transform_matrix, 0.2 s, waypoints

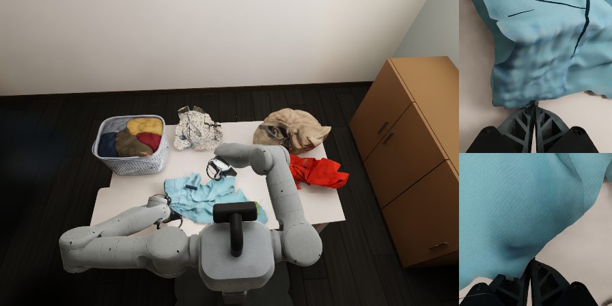R 477 34 49, 14 7 -99, 46 88 13, 0. L 271 296 22, 21 -5 -98, -20 -98 0, 0. Camera -197 24 1309, 54 -3 -84, -5 -100 0
right matrix: -0.875 0.463 0.140 0.477 0.475 0.877 0.068 0.034 -0.091 0.126 -0.988 0.049; gripper: 0.000
left matrix: 0.957 -0.195 0.213 0.271 -0.190 -0.981 -0.046 0.296 0.218 0.004 -0.976 0.022; gripper: 0.000

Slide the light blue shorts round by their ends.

right matrix: -0.862 0.484 0.150 0.483 0.497 0.865 0.067 0.023 -0.098 0.133 -0.986 0.049
left matrix: 0.948 -0.231 0.220 0.291 -0.225 -0.973 -0.050 0.297 0.226 -0.002 -0.974 0.023
